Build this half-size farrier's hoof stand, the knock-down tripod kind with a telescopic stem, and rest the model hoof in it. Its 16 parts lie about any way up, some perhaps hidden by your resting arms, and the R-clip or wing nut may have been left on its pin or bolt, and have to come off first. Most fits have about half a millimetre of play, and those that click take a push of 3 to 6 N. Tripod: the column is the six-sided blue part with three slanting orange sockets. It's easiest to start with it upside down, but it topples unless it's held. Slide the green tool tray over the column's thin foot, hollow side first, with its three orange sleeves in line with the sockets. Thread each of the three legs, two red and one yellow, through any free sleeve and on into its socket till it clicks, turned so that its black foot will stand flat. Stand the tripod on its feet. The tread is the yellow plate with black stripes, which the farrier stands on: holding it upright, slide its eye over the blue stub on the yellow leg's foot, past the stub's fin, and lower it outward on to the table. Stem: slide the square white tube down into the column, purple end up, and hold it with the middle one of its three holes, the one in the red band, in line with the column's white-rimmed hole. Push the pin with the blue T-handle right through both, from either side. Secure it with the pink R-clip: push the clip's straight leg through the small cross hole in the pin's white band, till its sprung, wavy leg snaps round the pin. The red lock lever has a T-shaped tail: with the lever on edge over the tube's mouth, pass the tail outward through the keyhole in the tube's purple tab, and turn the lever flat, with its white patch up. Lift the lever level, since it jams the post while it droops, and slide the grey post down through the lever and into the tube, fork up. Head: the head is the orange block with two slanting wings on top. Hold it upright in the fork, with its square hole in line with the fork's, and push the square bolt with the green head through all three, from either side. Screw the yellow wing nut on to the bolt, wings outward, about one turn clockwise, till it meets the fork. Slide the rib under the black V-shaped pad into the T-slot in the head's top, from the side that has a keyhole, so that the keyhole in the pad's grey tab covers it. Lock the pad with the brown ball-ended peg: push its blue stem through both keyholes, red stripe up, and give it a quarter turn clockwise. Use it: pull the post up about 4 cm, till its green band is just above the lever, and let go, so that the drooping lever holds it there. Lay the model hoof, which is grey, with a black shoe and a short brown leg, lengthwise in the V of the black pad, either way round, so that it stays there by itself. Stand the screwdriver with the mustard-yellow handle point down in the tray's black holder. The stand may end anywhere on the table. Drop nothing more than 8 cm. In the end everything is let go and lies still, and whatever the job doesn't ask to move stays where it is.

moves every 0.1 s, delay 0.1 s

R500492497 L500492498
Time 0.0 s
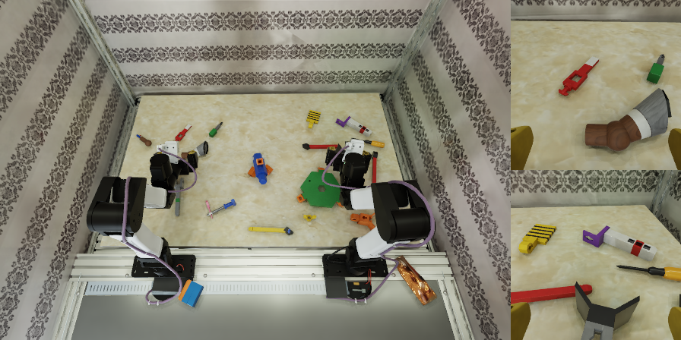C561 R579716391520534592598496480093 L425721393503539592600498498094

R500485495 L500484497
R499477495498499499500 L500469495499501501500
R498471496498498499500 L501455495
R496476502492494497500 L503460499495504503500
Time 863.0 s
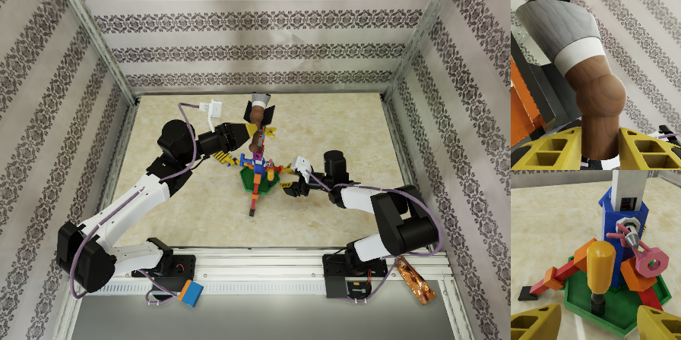C561 R518713360411534529531500595052 L499643360594492534516425436025

L501508500501504501490
L500508500501503501490
L500508500501503501490
L500507500
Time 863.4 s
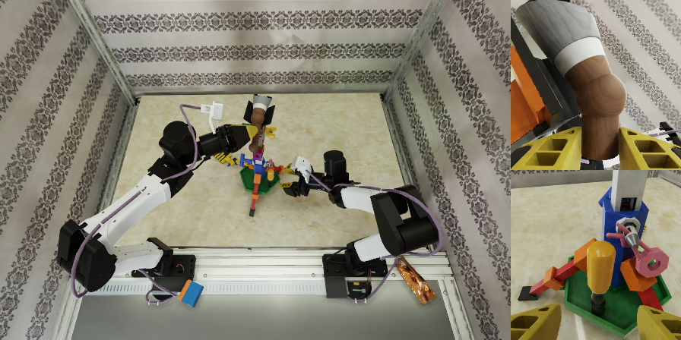C561 R518713360411534529531500595052 L499645360594492532516425436025

L500505500
L500504501
L500504501
L500504501
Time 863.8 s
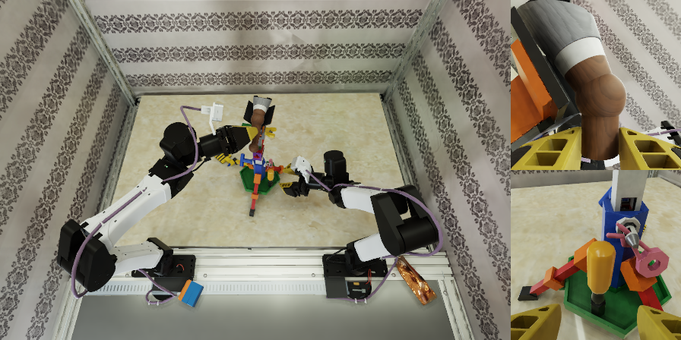C561 R518713360411534529531500595052 L499646360594492532515425436025

L500504501
L500503500
L500503500
L499503501
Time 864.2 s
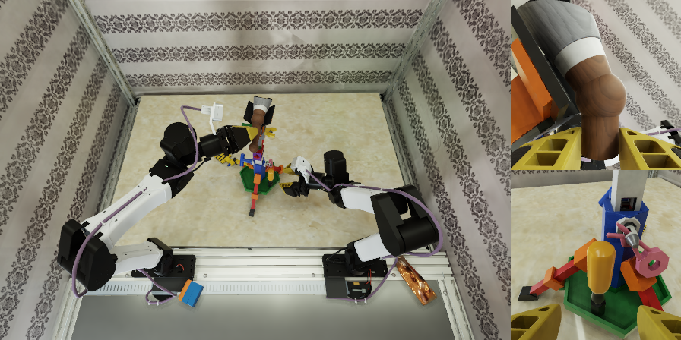C561 R518713360411534529531500595052 L499646360595492532515425436025

L499502501
hold
hold
hold
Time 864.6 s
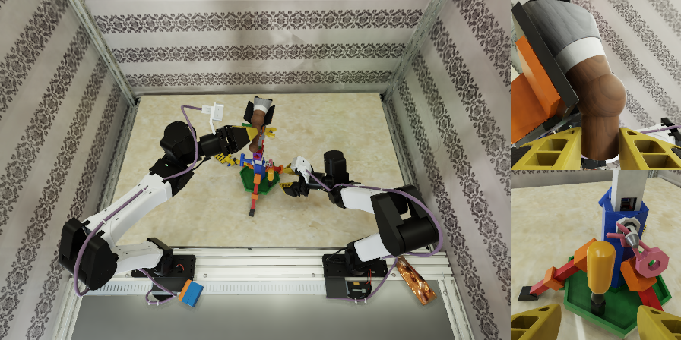C561 R518713360411534529531500595052 L499647360595492530514425436025

hold
hold
hold
hold
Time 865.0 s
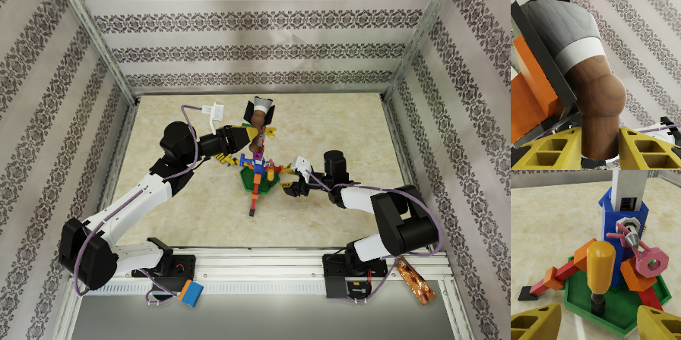C561 R518713360411534529531500595052 L499647360595492530514425435025

L500501501
L499502501501498500490
L499503501
L499504502
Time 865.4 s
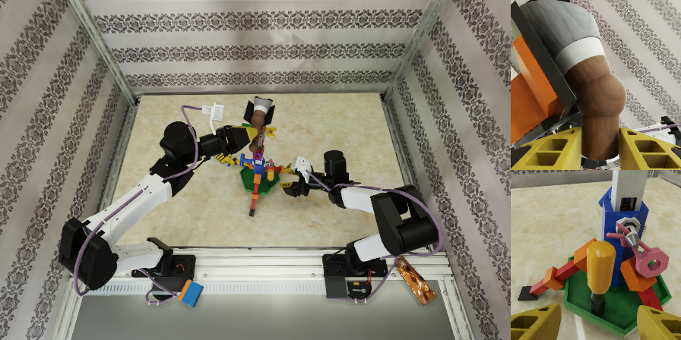C561 R518713360411534529531500595052 L499647360595492530514426435025

hold
hold
hold
hold
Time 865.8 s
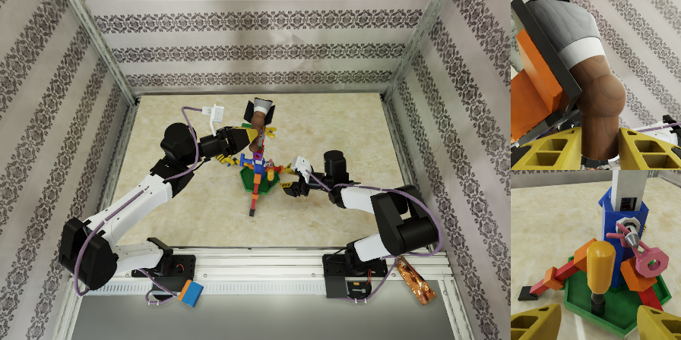C561 R518713360411534529531500595052 L499648360595492530515426434025

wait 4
L499500501500498499514
L499500501500499499510
L500500500499499499508
hold
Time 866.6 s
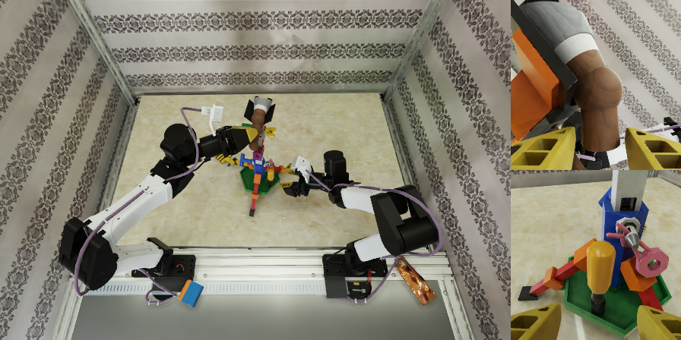C561 R518713360411534529531500595052 L498647360595491531515427434035

L500503499
L500503499
L500503499
L500502499
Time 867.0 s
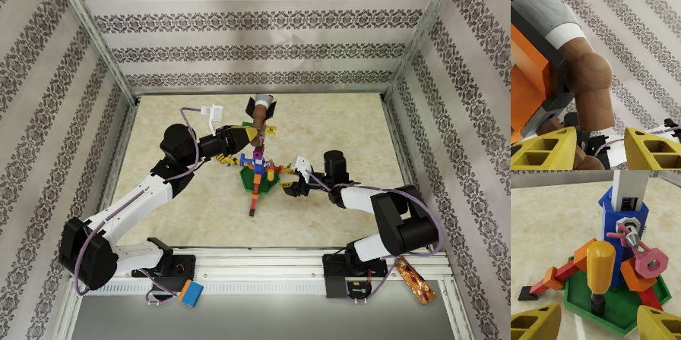C561 R518713360411534529531500595052 L498647361594491532515427434034

L500502499
L500502499
L500502499
hold
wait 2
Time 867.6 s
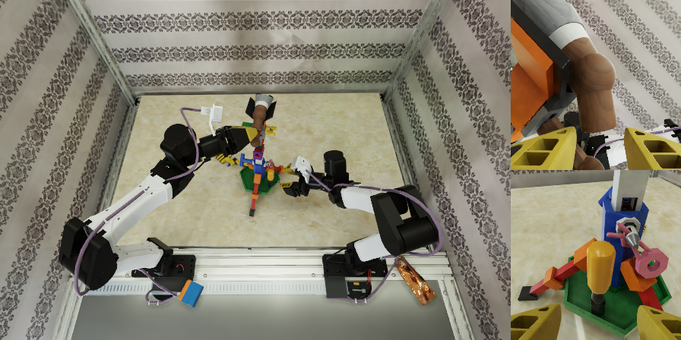C561 R518713360411534529531500595052 L498647361594491532515426434034

hold
hold
hold
L498501499
L496501498
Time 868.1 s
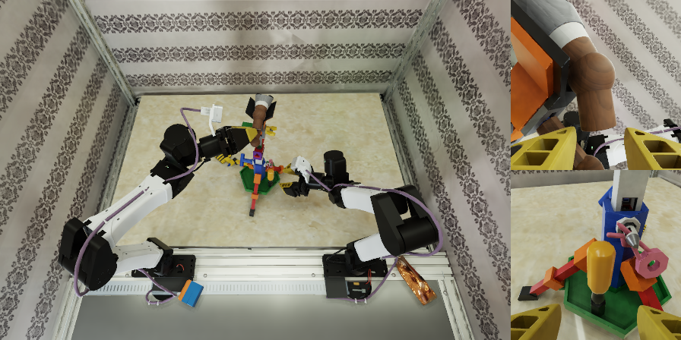C561 R518713360411534529531500595052 L498647360594491532515426435034

L489502495
L483502494
L478502493
L480501491
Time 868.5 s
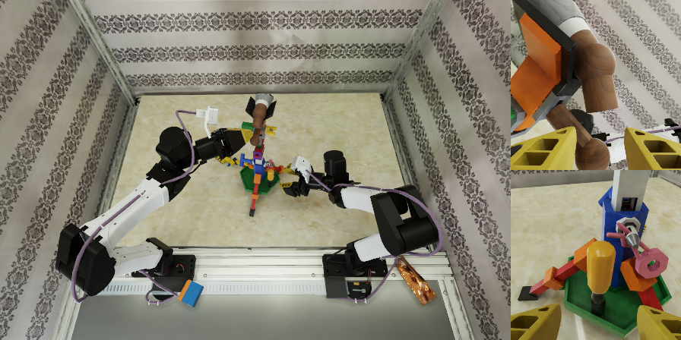C561 R518713360411534529531500595052 L494648360594491534517425436034

L484501490501504501500
L491502491500504501500
L493502493500504501500
L494504493500504501500
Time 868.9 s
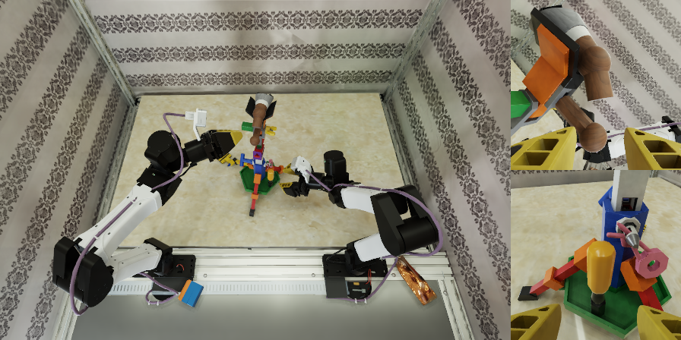C561 R518713360411534529531500595052 L489648358593491535517426435034

L492503494500504501500
L492502494500503501500
L493501494500503501500
L494502493500503501500
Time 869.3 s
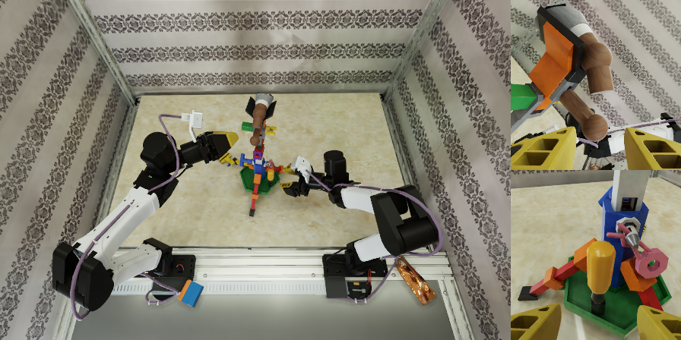C561 R518713360411534529531500595052 L486648357593491535517426435034

L494503494500504501500
L496503496499504501500
L498502497499503501500
L501502496500503500500
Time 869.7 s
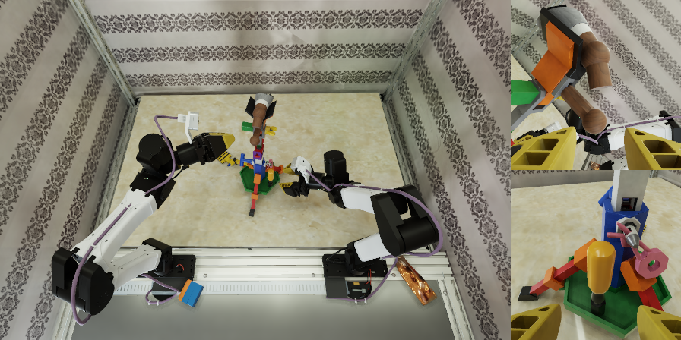C561 R518713360411534529531500595052 L484649356594491534517426435034

L501501497
L501501497
L501498497501503500500
L501498498
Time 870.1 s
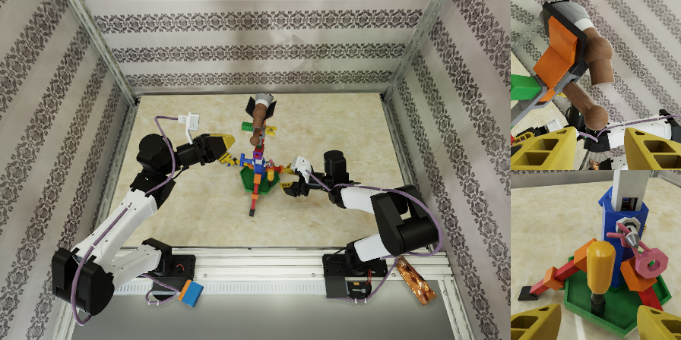C561 R518713360411534529531500595052 L484650356594492534516425436034

L500498499
L500498500
L500498501
L500498501
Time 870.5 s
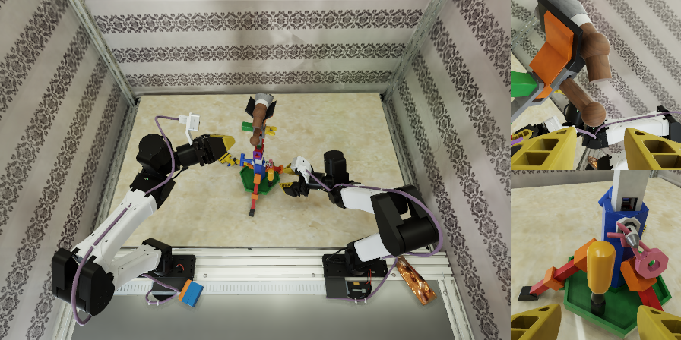C561 R518713360411534529531500595052 L484650355595492532515425435034

L500498501
L500498502
L500498501
hold
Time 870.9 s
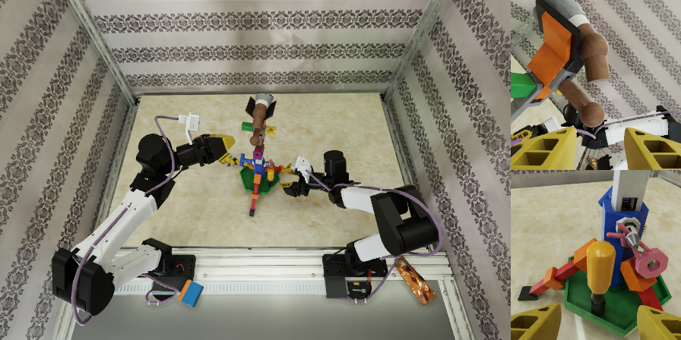C561 R518713360411534529531500595052 L484649355595492531515426435034

hold
hold
hold
hold
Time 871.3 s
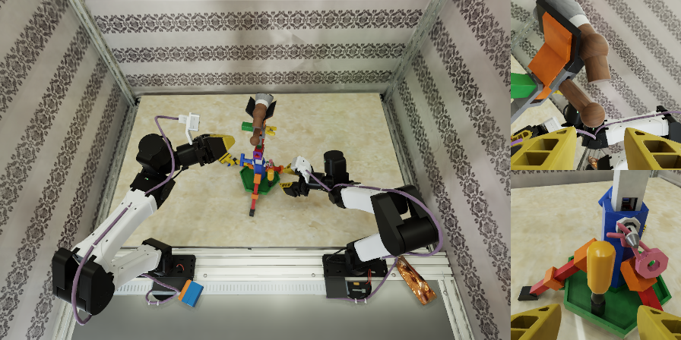C561 R518713360411534529531500595052 L484649355595492531515426435034

hold
hold
hold
hold
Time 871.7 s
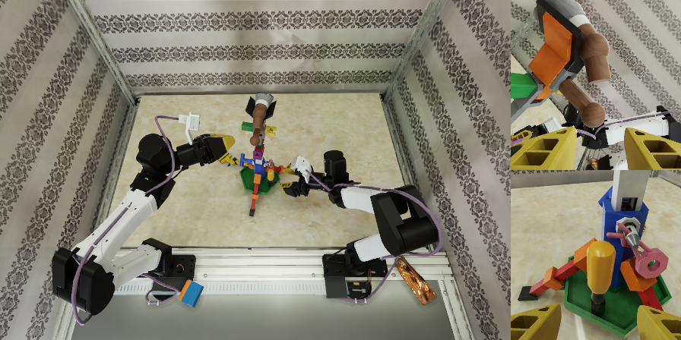C561 R518713360411534529531500595052 L484649355595492531515426435034

hold
hold
hold
hold
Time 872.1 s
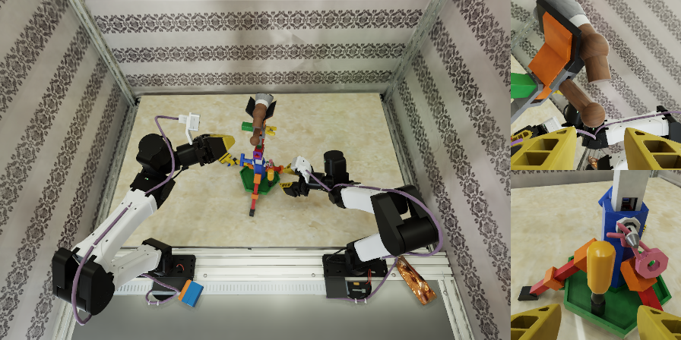C561 R518713360411534529531500595052 L484649355595492531515426435034

done
